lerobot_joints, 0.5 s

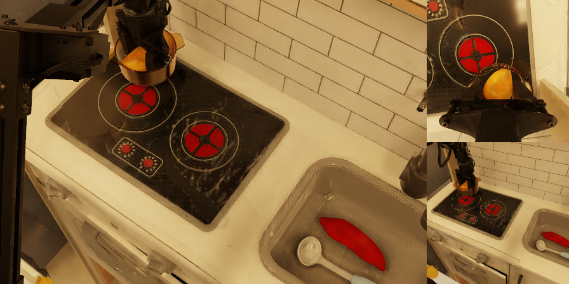R joints 27 45 -19 2 64 33, 382 194 97, -1 0 -100, 14 99 0, 39. Camera 44 -179 689, 41 31 -86, 60 -80 0
{"j1.pos": 26.7, "j2.pos": 44.7, "j3.pos": -19.0, "j4.pos": 1.7, "j5.pos": 63.7, "j6.pos": 33.4, "grip.pos": 76}

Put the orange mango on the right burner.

{"j1.pos": 19.3, "j2.pos": 31.2, "j3.pos": -3.3, "j4.pos": 2.0, "j5.pos": 59.9, "j6.pos": 25.8, "grip.pos": 0}
